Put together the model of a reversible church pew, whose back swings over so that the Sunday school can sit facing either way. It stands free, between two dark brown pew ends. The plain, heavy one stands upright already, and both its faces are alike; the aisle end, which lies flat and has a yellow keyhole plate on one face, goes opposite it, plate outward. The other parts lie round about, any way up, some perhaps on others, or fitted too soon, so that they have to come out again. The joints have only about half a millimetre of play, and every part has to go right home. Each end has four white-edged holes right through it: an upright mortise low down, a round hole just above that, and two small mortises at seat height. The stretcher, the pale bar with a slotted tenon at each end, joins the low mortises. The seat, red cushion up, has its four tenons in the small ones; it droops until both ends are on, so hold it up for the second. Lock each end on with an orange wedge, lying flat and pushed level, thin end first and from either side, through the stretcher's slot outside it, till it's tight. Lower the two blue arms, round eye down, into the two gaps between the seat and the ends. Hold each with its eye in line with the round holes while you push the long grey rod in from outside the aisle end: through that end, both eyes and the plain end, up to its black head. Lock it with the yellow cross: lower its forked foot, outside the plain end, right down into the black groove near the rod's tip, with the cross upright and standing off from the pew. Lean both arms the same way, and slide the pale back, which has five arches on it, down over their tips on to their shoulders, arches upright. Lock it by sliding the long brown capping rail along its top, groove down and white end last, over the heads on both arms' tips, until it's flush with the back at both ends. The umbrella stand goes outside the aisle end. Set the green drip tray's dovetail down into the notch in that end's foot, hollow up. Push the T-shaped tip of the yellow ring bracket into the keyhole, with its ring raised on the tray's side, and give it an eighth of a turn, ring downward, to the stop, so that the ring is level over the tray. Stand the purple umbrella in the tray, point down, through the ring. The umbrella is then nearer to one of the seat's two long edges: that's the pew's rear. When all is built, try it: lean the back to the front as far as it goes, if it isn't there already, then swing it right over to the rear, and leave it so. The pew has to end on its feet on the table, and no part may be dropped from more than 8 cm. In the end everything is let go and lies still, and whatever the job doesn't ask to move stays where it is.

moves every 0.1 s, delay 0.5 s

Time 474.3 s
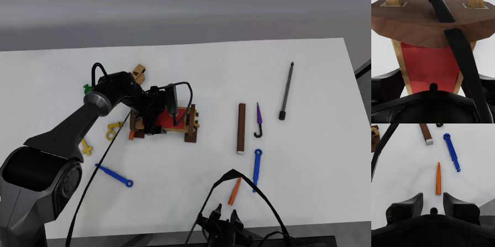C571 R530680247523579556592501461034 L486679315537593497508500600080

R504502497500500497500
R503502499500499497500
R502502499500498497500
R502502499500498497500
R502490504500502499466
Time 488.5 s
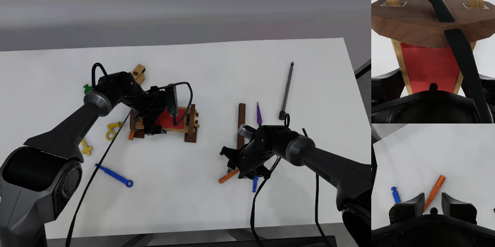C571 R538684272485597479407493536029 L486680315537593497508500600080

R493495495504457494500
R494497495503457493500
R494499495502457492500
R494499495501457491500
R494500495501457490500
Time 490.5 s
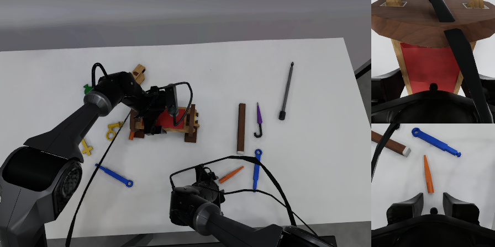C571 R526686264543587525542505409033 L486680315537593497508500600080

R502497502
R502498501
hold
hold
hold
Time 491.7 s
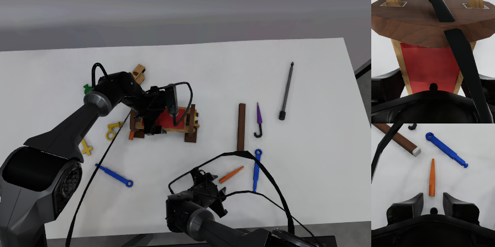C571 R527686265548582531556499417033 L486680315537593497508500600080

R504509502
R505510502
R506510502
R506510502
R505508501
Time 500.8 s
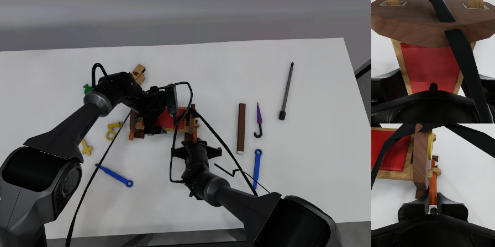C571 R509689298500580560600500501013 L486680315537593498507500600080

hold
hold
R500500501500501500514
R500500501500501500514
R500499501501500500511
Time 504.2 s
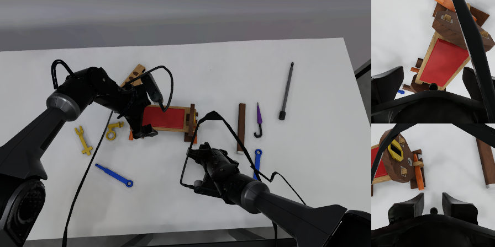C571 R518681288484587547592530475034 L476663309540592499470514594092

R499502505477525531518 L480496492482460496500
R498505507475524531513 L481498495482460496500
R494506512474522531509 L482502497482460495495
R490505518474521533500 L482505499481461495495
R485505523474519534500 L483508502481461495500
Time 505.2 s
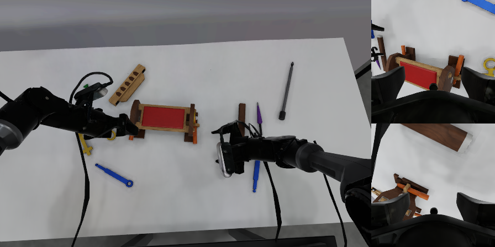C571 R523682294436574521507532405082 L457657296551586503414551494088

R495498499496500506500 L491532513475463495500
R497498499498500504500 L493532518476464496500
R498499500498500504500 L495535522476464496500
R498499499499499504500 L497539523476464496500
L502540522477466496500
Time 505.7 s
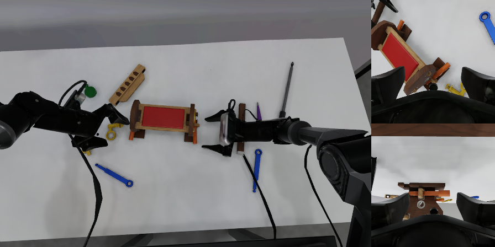C571 R516685304416553512487501401082 L453665297555583504436545438088

L506540521478469497500
L505526515486480498500
L504513509493490500500
L503504504499497501500
L503502503
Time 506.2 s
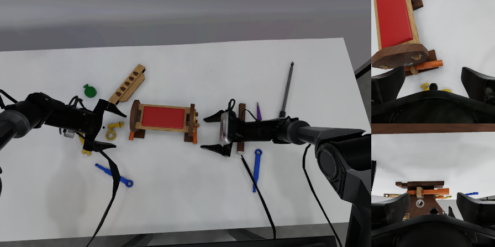C571 R515684303414550510487499401082 L452679303559581503479520404088

L502502502
L502502502
L502502501
L501501501
hold
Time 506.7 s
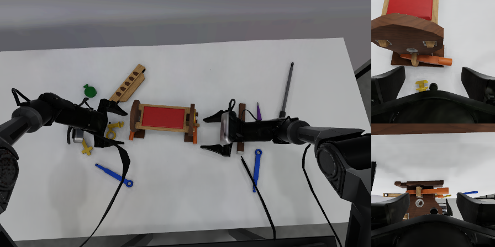C571 R515684303414549510487499401082 L453685306560580504496508400088

hold
hold
R494504502 L504507500
R490508503501501500500 L508511501
R487509503 L509513501
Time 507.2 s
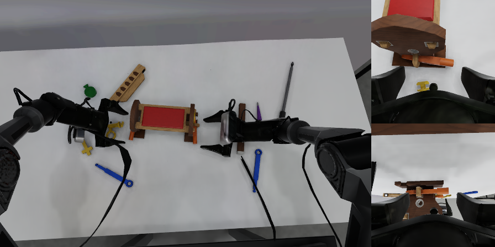C571 R515684303414549510487499401082 L453685307559581504496508400088

R488508502 L508510501
R489507502 L506507501
R491507503 L505506502
R492507503 L505506501
R493506503 L505506501
R495504502501501498482 L503503501501501499479
R497503502501501498482 L501501501501501499479
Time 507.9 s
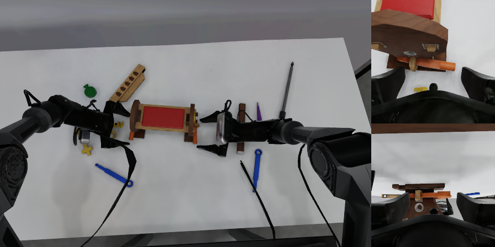C571 R512687304413548510487499401082 L456690307559581504497507400088

R499502502501501498491 L500500501501501500491
R499502501
R499502501
R499502501
R499502501
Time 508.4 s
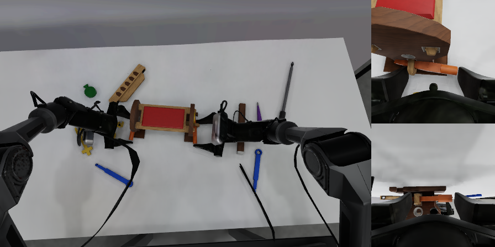C571 R510688304413549511487499401066 L458692307559581504498507400068

hold
R500501501498501499495 L500499500498500500500
R500500500496501500495 L500499499496500500500
R500500500496501500493 L500498499495500500500
L500498498494500500500
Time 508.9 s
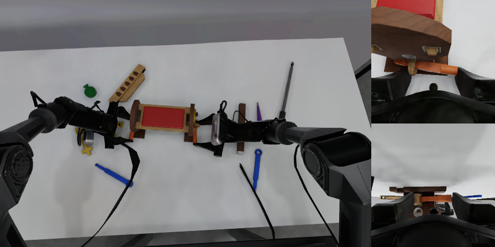C571 R510689304413549511487500401066 L458692307559581504497507400068

R501500500498500500504 L501498497493500500500
L501498496493500501500
L501498497494500501493
L501499498495500500493
L501499498497499500493
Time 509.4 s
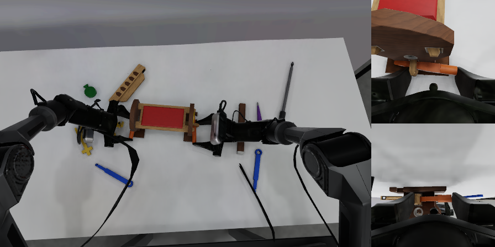C571 R509689305414549511486499401065 L457691308559581503497506400068

L501499498498499500493
L501500498498499500494
L501500497498499500504
L501500497
L501500498
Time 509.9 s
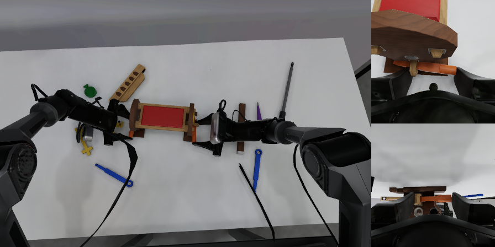C571 R509688305414549511486498401065 L457691308559581498496500400064

L501500498
L501500498
L501500498
L501500498
L501500498
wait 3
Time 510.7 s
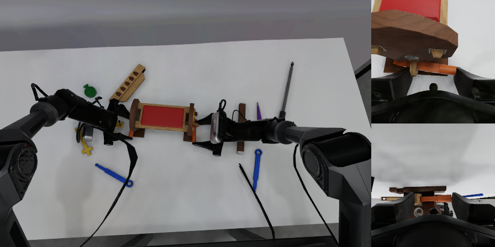C571 R509688305414549511486498401065 L457691308558581498497500400064

hold
R500501500500500500514 L500500499499500500514
R500501500500500500514 L500500499499500500514
R500500500500500500509 L500500499501501500508
L498501502503503500500
R499498500 L497501502504503500500
R499498500 L497500503503503500500
R499498500 L497501502
R499498500 L498500502
L498500502
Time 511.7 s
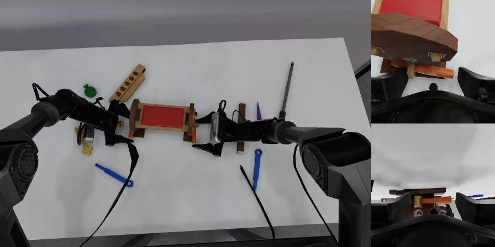C571 R509689305414550511486497401078 L458690307559581496499496400077

L498500502
L498500502
L499500502
hold
hold
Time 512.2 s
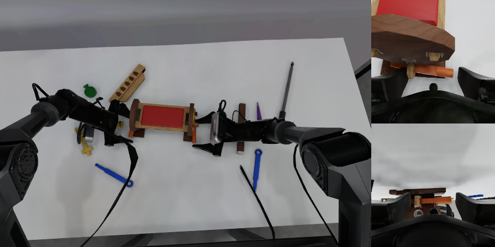C571 R509689305414550511486497401078 L458691307559581496496498400077

hold
hold
hold
hold
hold
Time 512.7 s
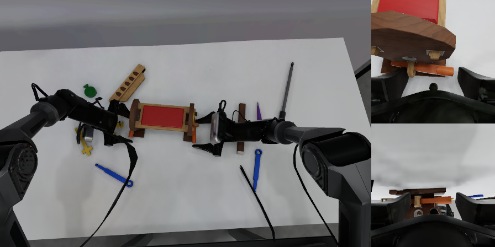C571 R509689305414550511486497401078 L458691307559581496497498400077

R513491498 L491488500
R526482496 L483476501
R536472491501511491500 L475466489501500501500
R540466487502521482500 L469458479502499502500
R544464483504529475500 L468468458504509506470
R547464483506532472500 L468482441505521509470
R552463480506532472500 L473499431504532509470
R556462478505533473500 L476510430502537509485
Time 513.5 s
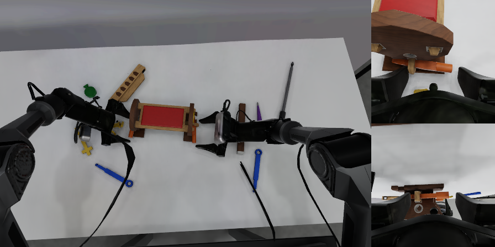C571 R515684303415551512484497401078 L454686307559581497496499400077

R559460477501534477500 L486519442497529505494
R560459475498536482500 L495525454493519502500
R558461478495537489500 L499518474495509500500
R543474483493528495500 L501511486497504500500
R542474479489528500500 L502505493
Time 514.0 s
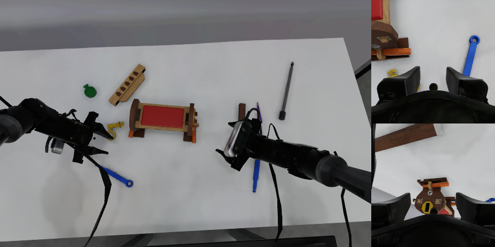C571 R534666295450573547450520416078 L442679285549586485469501405034

R543468480487531506500 L501502495
R548460481485537510500 L501502495
R548458483485538515500 L502502494
R546459483485536518500 L502502495
R548457486494532516500 L501501497
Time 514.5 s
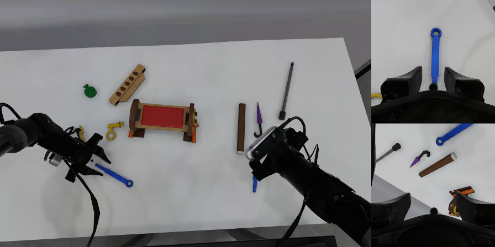C571 R554650287486580558423528442078 L440685275545585474455496411034

R549453489502528513500
R546463486507523508500
R541473482508519504500
R524487485504511502500
R511497490501505501500
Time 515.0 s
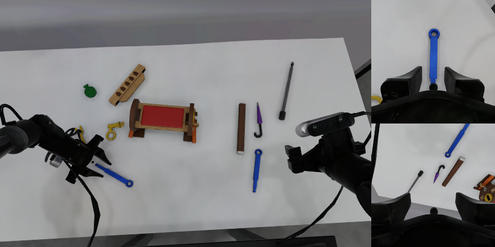C571 R574632283498587549401506486078 L441685274544585473454495411034

R503502495
R500503497
R500501498
R500501498
R500501498
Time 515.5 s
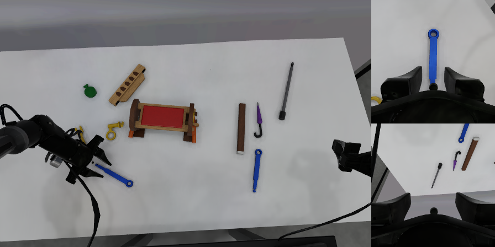C571 R589621279505582557400500509078 L441685273544585473454495411034

hold
hold
hold
hold
hold
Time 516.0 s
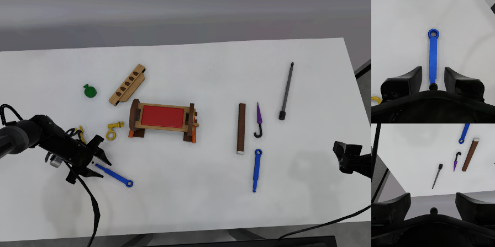C571 R589621279505582557400500510078 L441685273544585473454495411034

L503506498
L505511497
L507514496
L507514496
L506509498
L505507499
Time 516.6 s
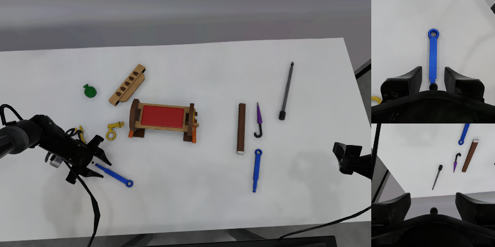C571 R589622278505583556400500510078 L441685273544586473454495411034

L505507499
L506508498
L506509498
L506508498
L505506499
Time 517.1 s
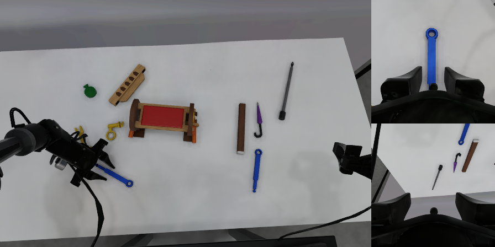C571 R589622278505583556400500510078 L442690272543586472453495412034

L504503499
L503502500
L502502500
L502502500499500499466
L502502499499499499466
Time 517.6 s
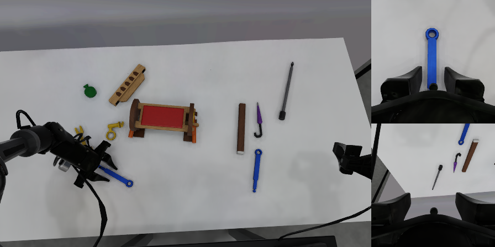C571 R589622278505583556400500510078 L443692271543586472453495412034

L502501500499499499481
L501501500500500500488
L501501500500500500488
L501501500500500500488
hold
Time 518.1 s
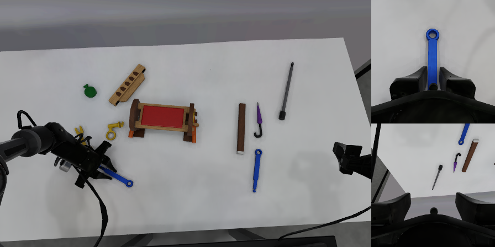C571 R589621278505583556400500510078 L444693271544586472453496412014

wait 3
L501487500501498500490
L502473500501496500490
L521460498505487498490
L538450499509479496490
L558458498509477494490
L568469498508479494490
L573481500506482495490
L573489500503483496490
L572499500500483497490
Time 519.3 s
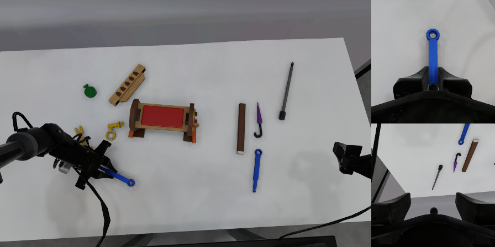C571 R589621278505583556400500510078 L448686270546586478459499409013

L571507500499483498490
L556521500496482501490
L541529504494481503490
L523518509496486502490
L511505510499492500490
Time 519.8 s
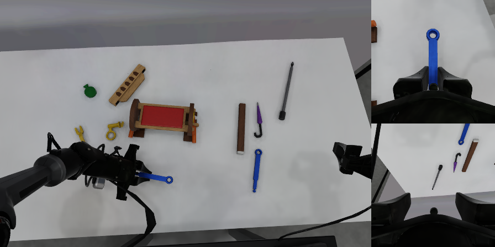C571 R589621278505583556400500510078 L481679268554584497485507401013

L505495510501497498490
L504492509502498498490
L504492509502499498490
L504492508502499498490
L503493507
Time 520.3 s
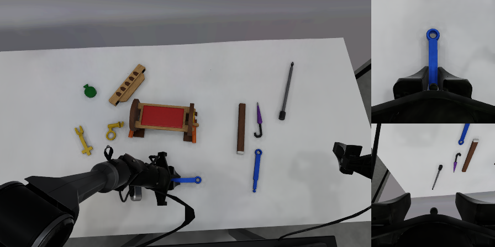C571 R589621278505583556400500510078 L496690266550587500503498400013

L502494505
L501495504
L501496503
L500497501
hold
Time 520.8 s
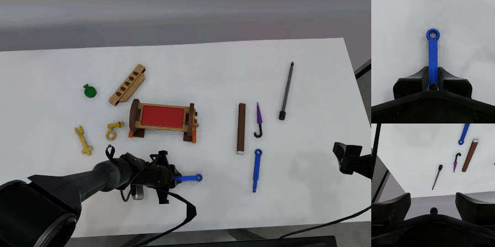C571 R589621278505583556400500510078 L497690268551586501505499400013

hold
hold
hold
L500503499
L500506499
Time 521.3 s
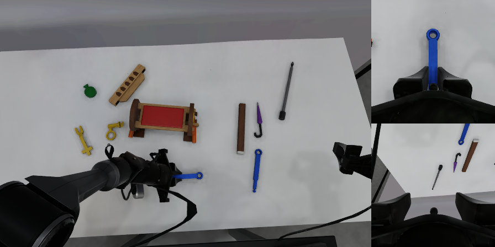C571 R589621278505583556400500510078 L497689269551586503505500400013

L500509499500501499490
L500511499
L499513498
L499513497
L499510497
L499508497
L499506497
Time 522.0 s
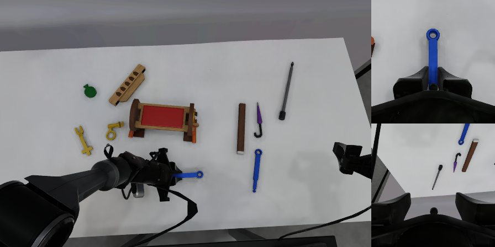C571 R589621278505583556400500510078 L497689270552585504505501400013

L499506497
L499506497
L499506497
L499504498
L500502499
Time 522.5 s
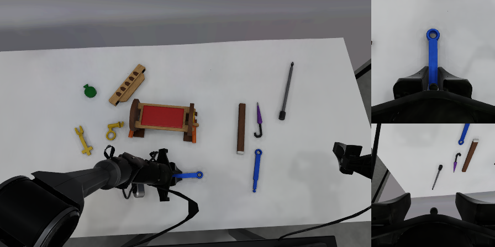C571 R589621278505583556400500510078 L497691270552585504505501400013

hold
hold
hold
hold
L501500500500500500518
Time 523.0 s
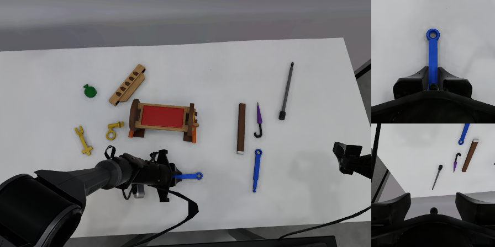C571 R589621278505583556400500510078 L497692269552585503505500400013

L500500500500501500518
L500500500500501500513
hold
hold
hold
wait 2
